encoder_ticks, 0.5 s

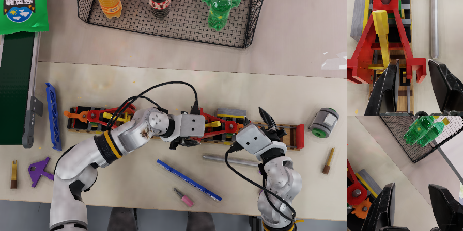R joints -12 -38 -13 -38 -17 47 51, 332 -209 159, 88 20 -43, 45 -66 61, 36. L joints -72 25 -60 14 -34 39 -47, 296 -85 69, -3 -70 -71, -100 6 -1, 31. Camera 139 -29 850, 26 1 -97, 3 -100 0
1915,1617,1899,1614,1851,2577,2630,36,1232,2335,1370,2212,1659,2493,1517,31

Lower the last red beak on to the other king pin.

1915,1617,1899,1614,1851,2577,2630,36,1207,2427,1401,2130,1622,2531,1478,31
